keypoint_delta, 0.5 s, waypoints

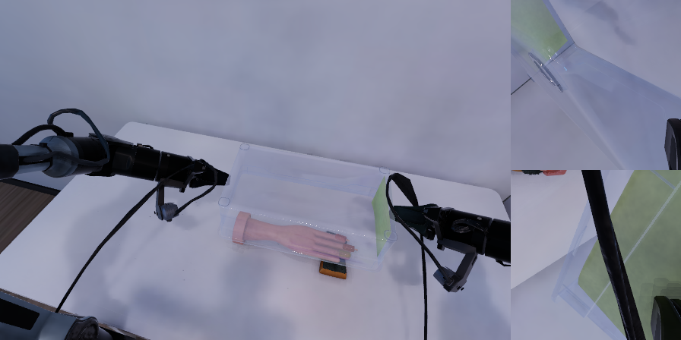R 257 415 271, -66 44 61, -66 -73 -18, 0. L -64 415 350, 89 44 13, -44 74 52, 0. Camera 603, 0 74 67, 100 0 0

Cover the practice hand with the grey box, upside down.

R482504485483491488485490486 L508503480503497490505489485
